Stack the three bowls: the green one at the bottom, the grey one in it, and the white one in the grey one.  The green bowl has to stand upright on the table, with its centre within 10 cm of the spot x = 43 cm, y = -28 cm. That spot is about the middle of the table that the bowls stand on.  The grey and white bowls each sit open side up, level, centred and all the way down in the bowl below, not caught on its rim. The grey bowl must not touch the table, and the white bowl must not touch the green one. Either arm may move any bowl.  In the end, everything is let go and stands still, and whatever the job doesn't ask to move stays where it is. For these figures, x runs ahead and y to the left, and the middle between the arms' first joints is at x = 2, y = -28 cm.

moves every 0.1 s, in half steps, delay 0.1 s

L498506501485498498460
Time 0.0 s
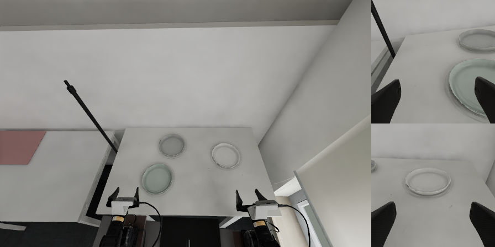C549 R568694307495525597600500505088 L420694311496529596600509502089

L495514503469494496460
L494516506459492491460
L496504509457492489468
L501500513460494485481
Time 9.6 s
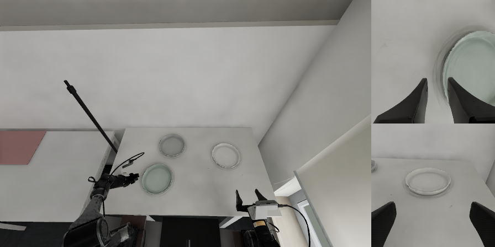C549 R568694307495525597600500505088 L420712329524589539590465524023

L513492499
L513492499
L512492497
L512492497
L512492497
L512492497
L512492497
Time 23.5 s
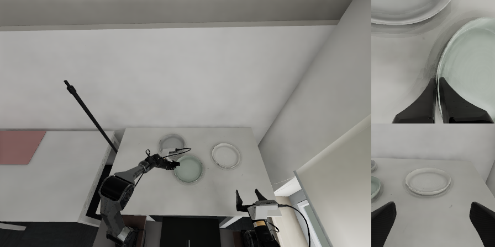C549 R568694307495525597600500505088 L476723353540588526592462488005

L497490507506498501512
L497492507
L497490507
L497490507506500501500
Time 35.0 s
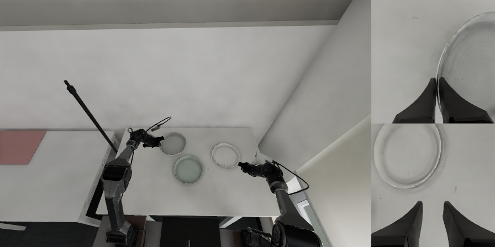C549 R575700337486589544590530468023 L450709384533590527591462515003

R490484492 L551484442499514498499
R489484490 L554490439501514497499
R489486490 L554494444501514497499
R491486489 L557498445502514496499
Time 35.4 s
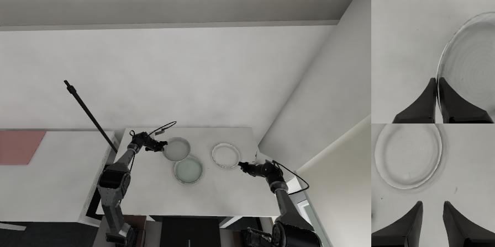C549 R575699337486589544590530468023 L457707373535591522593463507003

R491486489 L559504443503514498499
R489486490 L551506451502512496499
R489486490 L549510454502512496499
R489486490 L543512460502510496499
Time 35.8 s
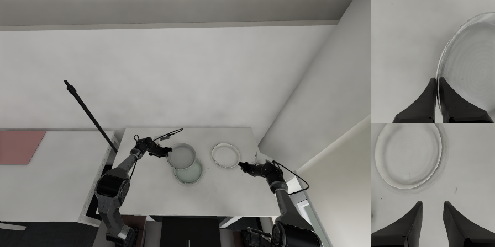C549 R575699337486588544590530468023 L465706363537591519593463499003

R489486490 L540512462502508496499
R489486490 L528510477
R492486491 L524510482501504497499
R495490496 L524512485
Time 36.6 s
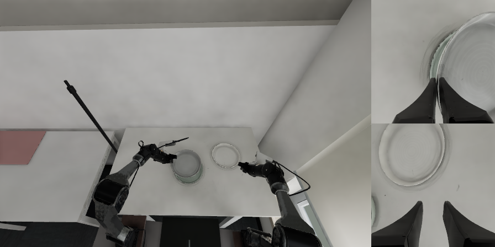C549 R574698336484588544590531469023 L472708354539591517592462491003

L518512491
L519512488
L515512490499502498499
L511510495
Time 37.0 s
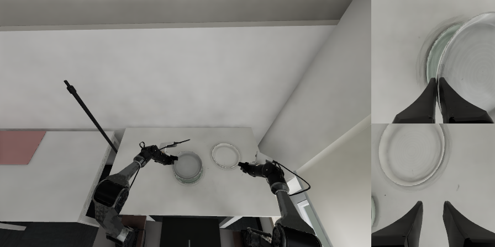C549 R574698336484588544590531469023 L473709352539591517592462490003

L510510501
L510508501
L508510502
L508510502
L508508502
L508510502
L508510502
L508508502
L508510502
L508510502
L508510502
L508510502
R508506521496504505500 L512532504501498497499
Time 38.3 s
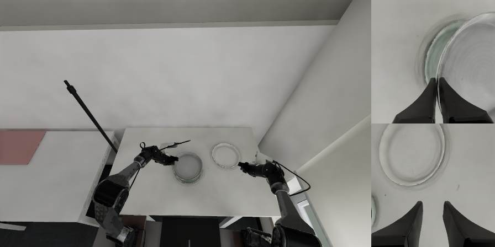C549 R574698336484588544590531470023 L474709352539591516592462489003

R517512541494508509500 L513556509
R523530559488512515500 L509566506502498499499
R524546563481512519500 L505562504
R515540545484508515500 L503542501
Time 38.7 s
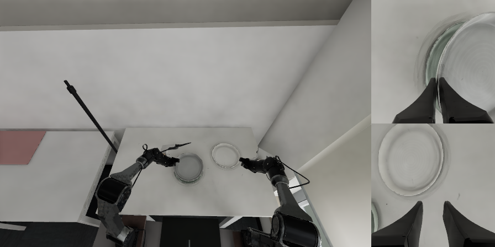C549 R577700343482589542587534465023 L475715352540590518592461489003

R513540539485506517500 L503526501
R514544541486506519500 L503518501
R520538546493508514500 L502518499
R524530544498508508500 L501520497
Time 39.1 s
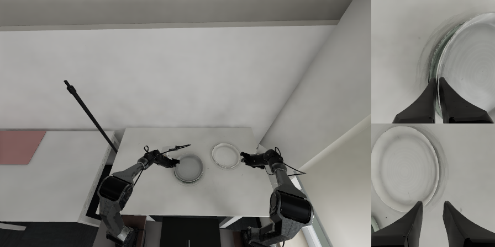C549 R580707352476590536582539458023 L476718353540589519591461489003

R521514536503508501500 L501520497
R520504532506508498500 L501520497
R512498519506506498500 L501518497
R504496507 L500514496
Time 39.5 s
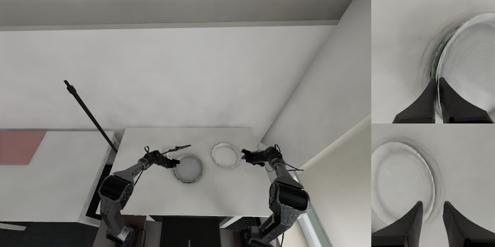C549 R584710358476590537580540455023 L476720353540589519591461489003

R498496501 L500512496497500502514
R497496499 L500512496497500502512
R496496498 L501510497498500501507
R498496497 L501510497
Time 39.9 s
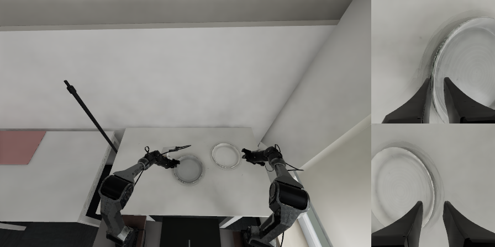C549 R584710359477589539579540454023 L476720353540589519591461489014

R498496497 L500510496
R496496498 L498512494
R496496498 L494492494
R496496498 L490472495
R496496498 L478454495
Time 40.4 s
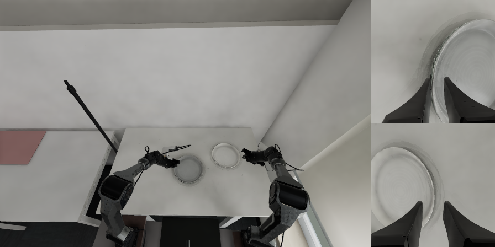C549 R584710359477589539579540454023 L476719353540589520591461489014

R498496497 L466442498
R498496497 L444446502495502503509
R498496497 L436456503495502503509
R498496497 L441472500495502503505
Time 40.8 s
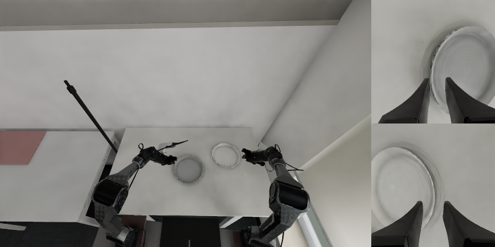C549 R584710359477589539579540454023 L471709354541589520591460489020

R498496497 L450480499495504503500
R498498497 L457486499495504503500
L463488498495504503500
L467492497
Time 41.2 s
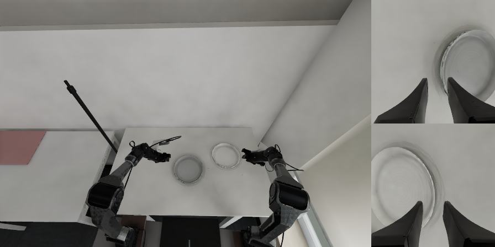C549 R584710359477589539579540454023 L463705355541589520591460490022

L476496496
L481498496
L481498496
L481498496
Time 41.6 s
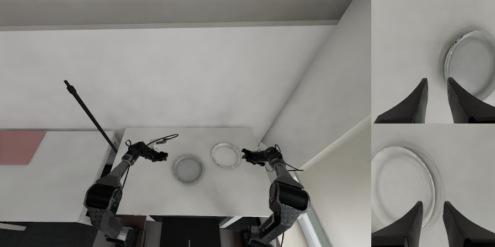C549 R584710359477589539579540454023 L460703356541589520591461489022

L481498496
L481498496
L485500495
L490502495
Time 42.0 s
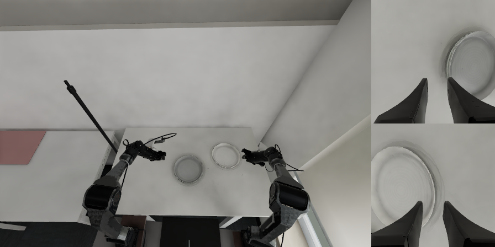C549 R584710359477589539579540454023 L458701356541589520591461489022

L494506494
L494506494
L494508494
L494508494
L494508494
L494508494
L494508494
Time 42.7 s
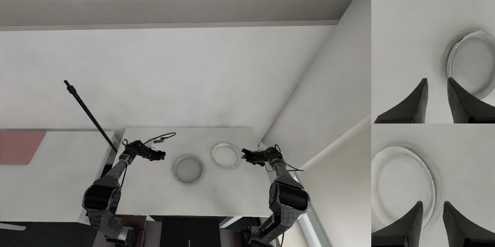C549 R584710359477589539579540454023 L457701356541589520591461489022

L497506495
L499506498
L499506498
L500506500
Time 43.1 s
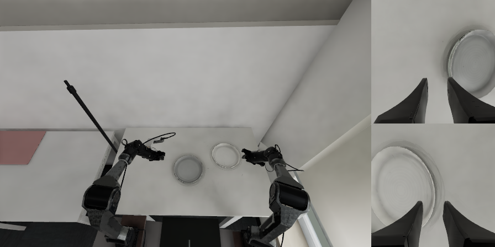C549 R584710359477589539579540454023 L456700355540590519591461489022

L500506500
L500506500
L499508498
L499508498
L501508497
R493522504497500499500 L501508497
R487544509 L501508497
R479564511494500499500 L501508497
R474576512493498500500 L501508497
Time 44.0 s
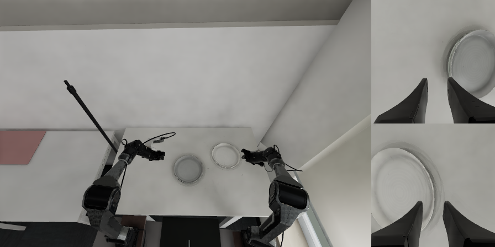C549 R584713360478589539579540453023 L456700356540590519591461488022

R477566512494498499500 L501508497
R480556510 L501508497
R487538506 L499506498
R492526503 L499504498
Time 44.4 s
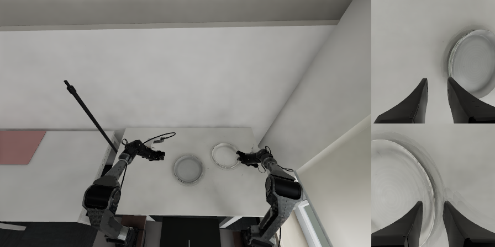C549 R580722361478590537579539452023 L456701356540590518592461489022

R494518502
R494516499
R493516500
R493516500
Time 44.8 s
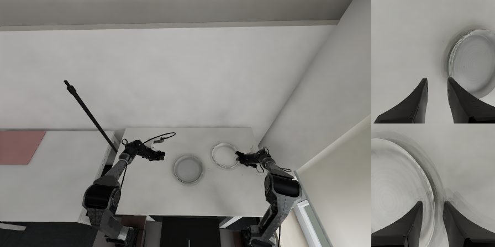C549 R579724362478590537579539452023 L456701356540590518592461489022

R494514499
R496510498
R497508495497496499478
R497508495497496499478
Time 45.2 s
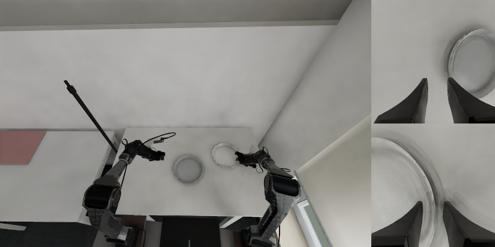C549 R579725362478590537579539452016 L456701355540590518592461489022

R497508495497496499491
R497508495
R497508495
R497508495
R498486497
R498468497497494499499
R487448494497490499499
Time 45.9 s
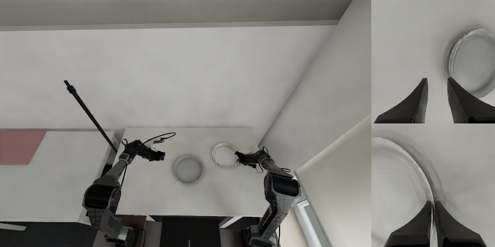C549 R579725362478590537579539452002 L456701355540590518592461489022

R479430497500484500499
R453422497503480501499
R432418498507478500499
R419430495506478501499
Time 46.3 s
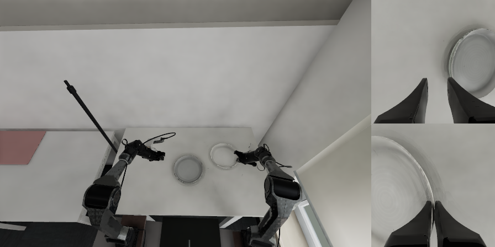C549 R574718360474591532583537459002 L456701355540590518592461489022

R415442493506478501499
R429452496506482501499
R429458496506484501499
R424462496506482501499
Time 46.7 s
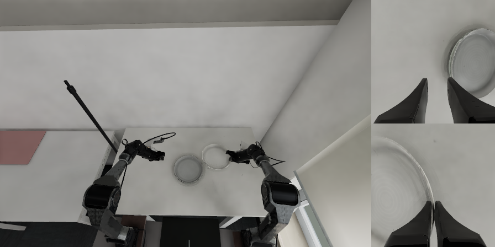C549 R561712357470591528588538472002 L456701355540590518592461489022

R430464498506484501499
R424466496506484501499
R419468495506484501499
R427470497506486501499
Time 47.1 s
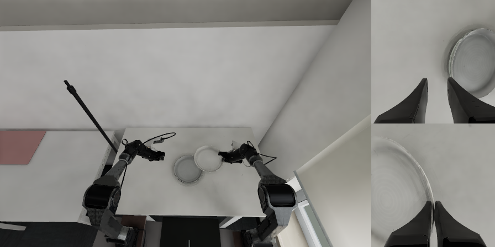C549 R549710355467591525591538482002 L456701355540590518592461489022

R424472496504484502499
R420474497505482504499
R429476500505484504499
R432482498505486504499
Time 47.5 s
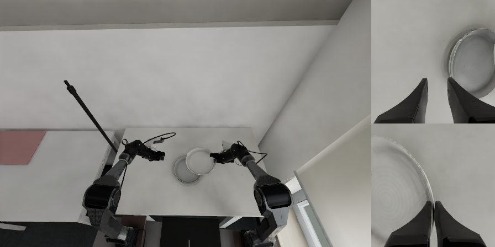C549 R536708353465591521592538493002 L456701355540590518592461489022

R438486499504488502499
R442488502504490502499
R461486506504496502499
R469486508504498502499
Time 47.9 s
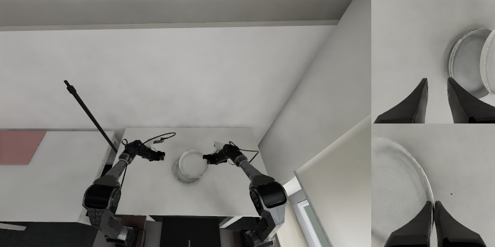C549 R527708351463591518593538501002 L456701355540590518592461489022

R472484508504498502499
R471484507505496504499
R474484507505496504499
R478486507
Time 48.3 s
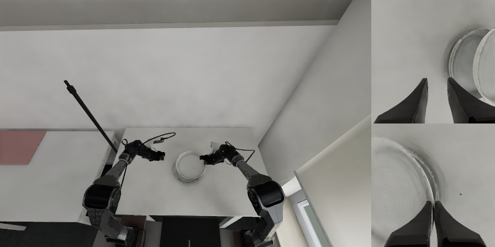C549 R523709350462591517593538504002 L456701355540590518592461489022

R478484510
R478484510505498504499
R476482511505498504499
R479482511505500504499
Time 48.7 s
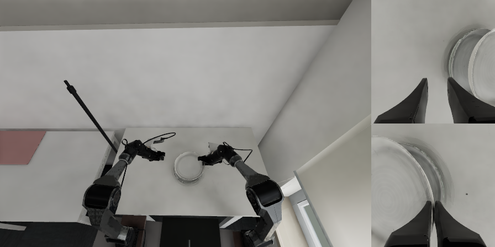C549 R520709350462591515592538506002 L456701355540590518592461489022

R485482510505500504499
R490482511505502504499
R493482512505502504499
R493482512505504504499
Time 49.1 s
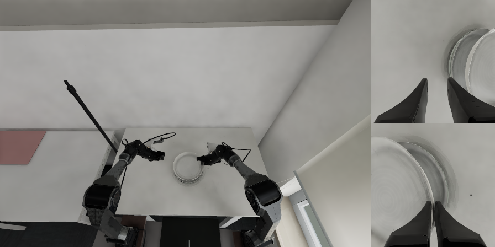C549 R519709349462591515592538508002 L456701355540590518592461489022

R493482512505504504499
R493482512505502504499
R493482512505504504499
R493482512505504504499
R494482513505504504499
R494482513505504504499
R494482513505504504499
R494482513505504504499
R494480513505504504499
R495484510
R497488507
R499488506
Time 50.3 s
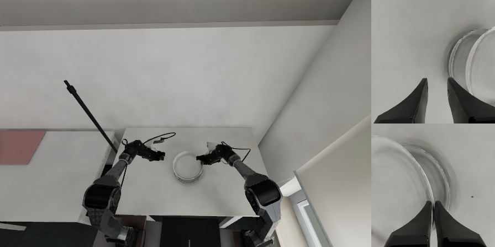C549 R518708350461591516592538507002 L456701355540590518592461489022

R499490506
R498490504
R498488504
R499488506
R499490506
R498490504
R498490504
R499490506
R499488506
R502512506506502506499
R506536506508502509499
R506548506509502506499
R506550506506502506499
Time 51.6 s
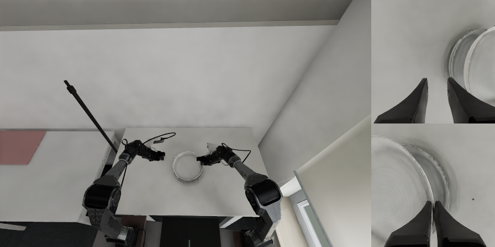C549 R518712350459589518591540508002 L456701355540590518592461489022

R503532505
R503516505
R503508505
R503506505
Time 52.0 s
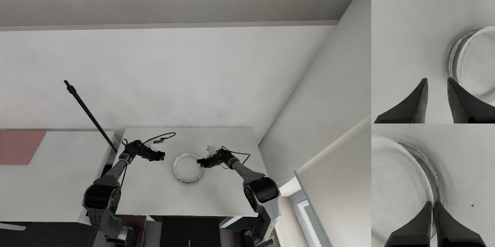C549 R519717350458589519591541509002 L456701355540590518592461489022

R504508502
R504510502
R503506501
R503502501
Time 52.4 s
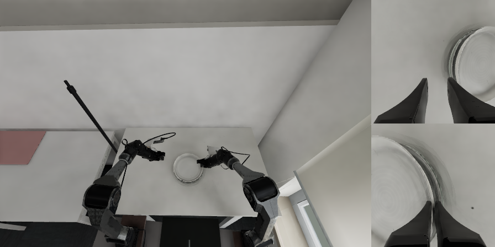C549 R518719351458588520591541509002 L456701355540590518592461489022

R504500500501502502514
R504500500501502502512
R504500500500502500508
hold
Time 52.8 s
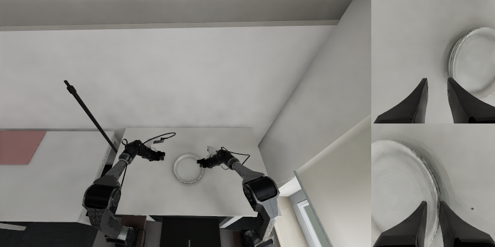C549 R519719351457588520590542509013 L456701355540590518592461489022

R503498501
hold
R507480500
R512462500
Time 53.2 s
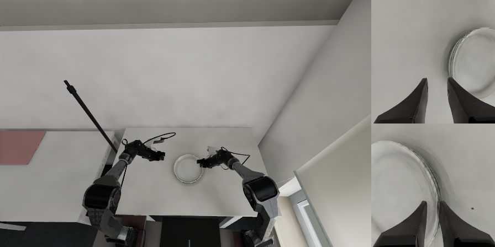C549 R519719351457588520590542508013 L456701355540590518592461489022

R517440501
R521424503
R529426501500498500509
R533436500500500500509
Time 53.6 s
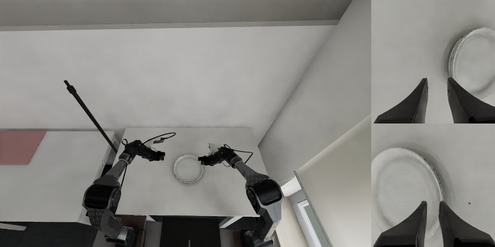C549 R520710352457588520590542508015 L456701355540590518592461489022

R535450499500500500505
R533460500
R523476499
R515486498
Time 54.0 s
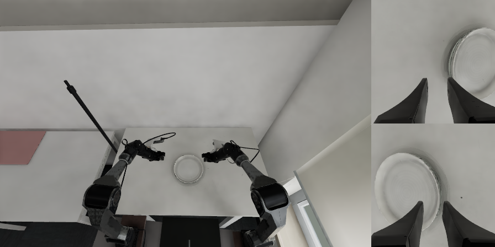C549 R525703352457588521590543508022 L456701355540590518592461489022

R508492497
R506494498
R506496498
R504496500
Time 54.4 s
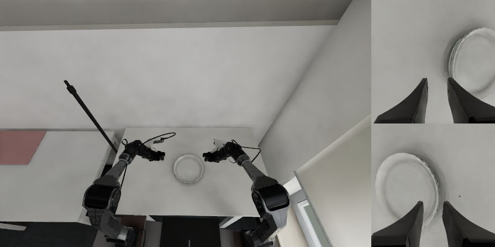C549 R526702352457588520590542508022 L456701355540590518592461489022

R504496500
R504496500
R504496500
R504496500
R504496500
R504496500
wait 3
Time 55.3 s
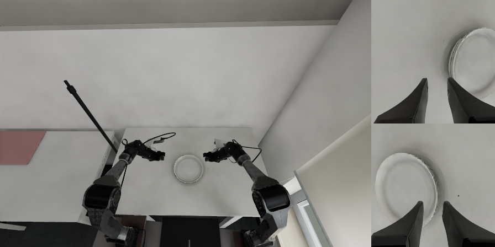C549 R526701352457588520590542508022 L456701355540590518592461489022

hold
hold
hold
hold
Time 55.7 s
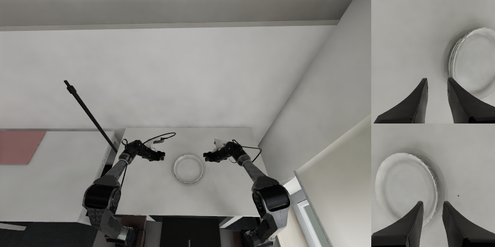C549 R526701352457588520590542508022 L456701355540590518592461489022

hold
hold
hold
hold
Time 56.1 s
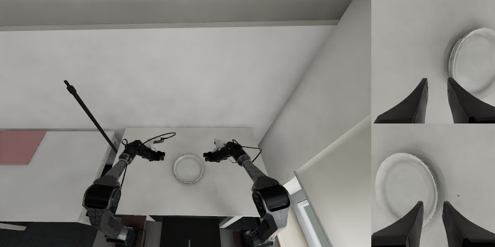C549 R526701352457588520590542508022 L456701355540590518592461489022

hold
hold
hold
